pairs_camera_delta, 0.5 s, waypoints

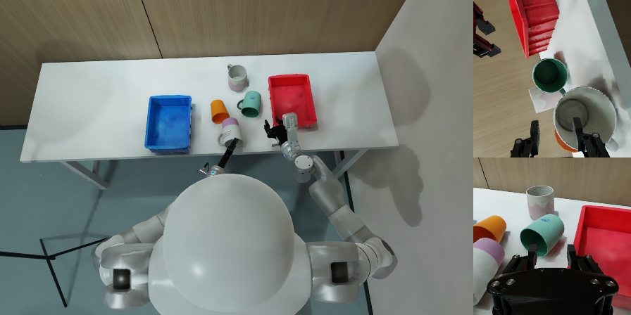R 140 -137 1177, -33 -70 63, 94 -31 13, 37. L -11 -50 1196, 41 -73 55, -24 50 83, 39. Camera 1184, 0 -36 -93

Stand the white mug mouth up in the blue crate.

R: position x=+0 y=+0 z=+1 rotation rx=-0.2 ry=+0.2 rz=-0.1 grip=+1 | L: position x=+5 y=-28 z=+19 rotation rx=+0.1 ry=+0.7 rz=+0.2 grip=-1
